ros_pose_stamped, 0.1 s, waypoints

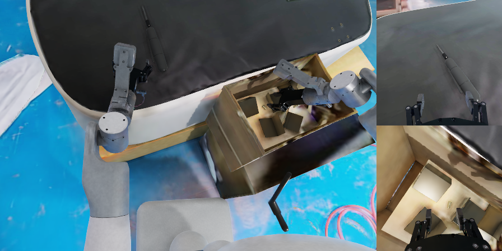R 485 -265 813, 34 23 -91, 81 -56 17, 41. L 563 218 900, 95 -14 -29, -15 -99 1, 71. Camera 154 193 1486, 33 -19 -92, -8 -98 17
right_pose: {position: {x: 0.4854, y: -0.2645, z: 0.8128}, orientation: {x: -0.858, y: -0.469, z: -0.210, w: 0.018}}
right_gripper: {position: 0.0414}
left_pose: {position: {x: 0.5628, y: 0.2175, z: 0.8996}, orientation: {x: 0.802, y: -0.057, z: 0.593, w: 0.048}}
left_gripper: {position: 0.0706}

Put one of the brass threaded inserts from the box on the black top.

right_pose: {position: {x: 0.4995, y: -0.2758, z: 0.7828}, orientation: {x: -0.778, y: -0.621, z: -0.093, w: -0.005}}
right_gripper: {position: 0.0407}
